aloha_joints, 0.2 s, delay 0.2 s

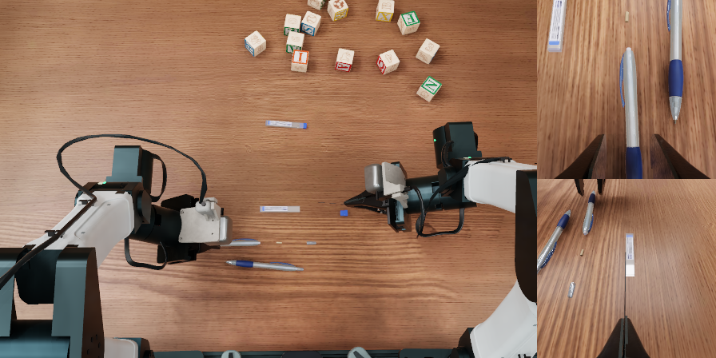R joints 2 108 43 -21 -66 -85, 266 -92 56, 1 90 -43, 100 -2 -2, 0. L joints -2 92 37 -35 40 90, 214 141 34, -2 -64 -77, -100 1 1, 29. Camera 30 54 898, 32 -1 -95, -1 -100 0
[-0.031, 1.607, 0.638, -0.612, 0.691, 1.578, 0.31, 0.034, 1.888, 0.752, -0.366, -1.149, -1.486, 0.00]

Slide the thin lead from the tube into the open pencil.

[-0.026, 1.614, 0.605, -0.559, 0.683, 1.552, 0.32, 0.034, 1.888, 0.752, -0.366, -1.149, -1.486, 0.00]
